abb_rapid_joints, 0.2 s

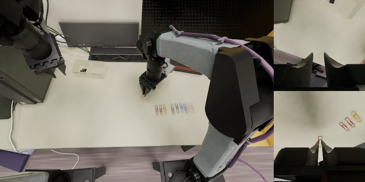R joints 20 113 85 -65 2 70, 312 -88 62, -4 -6 -100, -76 -65 7, 8. L joints -6 90 90 -70 -11 -26, 321 215 213, 36 15 -92, 38 -93 -1, 27. Camera 57 -5 544, 48 -8 -87, -7 -100 5
T_ROB_R: MoveAbsJ [20.3,113.5,84.9,-64.7,2.3,69.5], vmax, fine, tool0;
T_ROB_R: g_MoveTo 8.2;
T_ROB_L: MoveAbsJ [-5.6,90.0,90.2,-69.6,-10.9,-25.8], vmax, fine, tool0;
T_ROB_L: g_MoveTo 27.3;

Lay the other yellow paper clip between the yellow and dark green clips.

T_ROB_R: MoveAbsJ [16.2,107.5,79.5,-63.1,2.6,50.5], vmax, fine, tool0;
T_ROB_R: g_MoveTo 3.2;
T_ROB_L: g_MoveTo 26.4;
